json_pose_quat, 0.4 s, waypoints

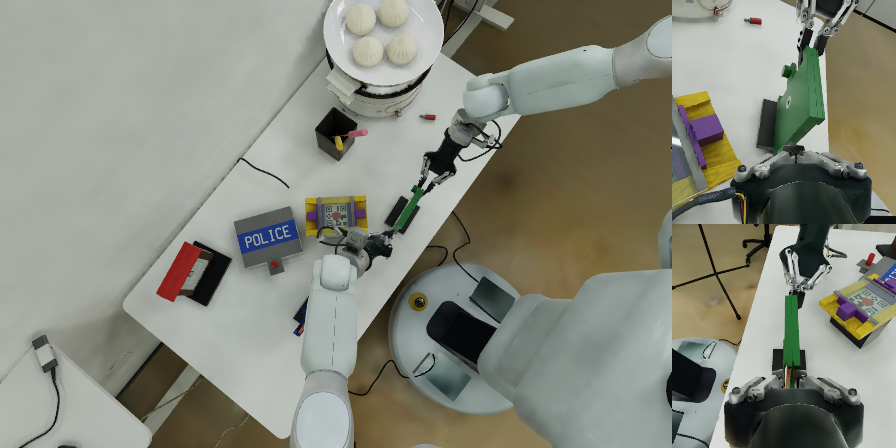R 411 -185 108, -5 68 -73, 100 7 0, 16. L 407 -62 77, -18 -68 -71, -93 -11 35, 0. Camera 434 161 1176, 10 -13 -99, -80 -60 0
{"right": {"position": [0.411, -0.185, 0.108], "rotation": [0.268, -0.637, -0.679, -0.248], "gripper": 0.016}, "left": {"position": [0.407, -0.062, 0.077], "rotation": [0.353, 0.732, -0.564, 0.147], "gripper": 0.000}}

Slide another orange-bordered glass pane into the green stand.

{"right": {"position": [0.413, -0.211, 0.120], "rotation": [0.266, -0.638, -0.679, -0.247]}, "left": {"position": [0.407, -0.049, 0.080]}}
